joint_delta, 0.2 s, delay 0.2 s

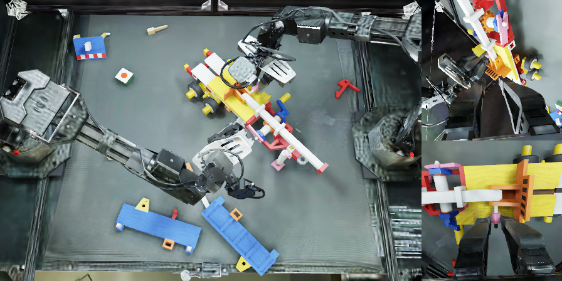R joints -27 6 17 16 64 -76, 121 -109 109, -19 15 -97, 73 68 -4, 12. L joints -23 29 -7 65 76 14, -8 -51 166, 79 -40 -47, -11 66 -74, 20. Camera -362 5 993, 35 0 -93, 1 -100 0

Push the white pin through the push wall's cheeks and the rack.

R498502500503499495488 L500500500500500500499
